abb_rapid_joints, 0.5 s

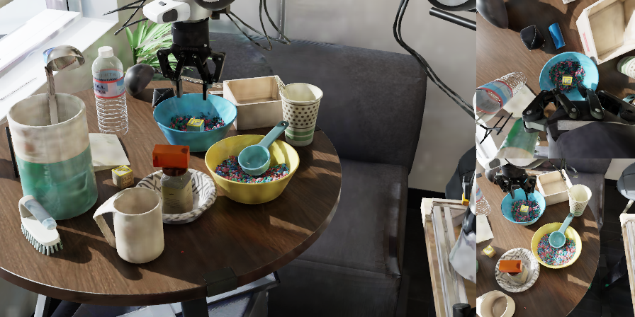R joints 11 15 -22 -94 6 108 -97, 629 -84 106, 0 3 -100, -100 7 0, 52. Camera 361 1142 730, 12 -84 -53, -99 -14 0
MoveAbsJ [11.2,14.7,-21.7,-94.1,6.4,107.7,-97.1], vmax, fine, tool0;
g_MoveTo 51.6;

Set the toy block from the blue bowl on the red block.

MoveAbsJ [13.1,13.3,-21.8,-96.5,3.9,109.3,-90.9], vmax, fine, tool0;
g_MoveTo 51.8;
